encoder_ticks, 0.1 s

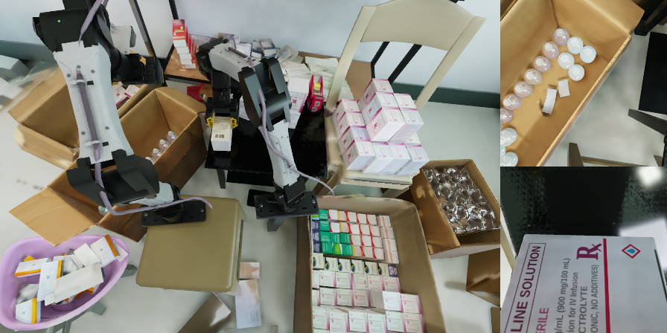R joints 29 125 104 -90 -13 34, 275 13 91, -42 4 -91, -12 -99 1, 53. L joints 12 77 99 -84 7 10, 278 222 315, 47 -2 -88, 0 -100 2, 94. Camera -202 -8 790, 41 -8 -91, -9 -99 4
2379,3468,3229,1021,1897,2430,53,2184,2930,3173,1091,2130,2167,94

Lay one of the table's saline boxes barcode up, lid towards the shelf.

2363,3490,3248,1021,1869,2438,12,2184,2930,3173,1091,2130,2167,94
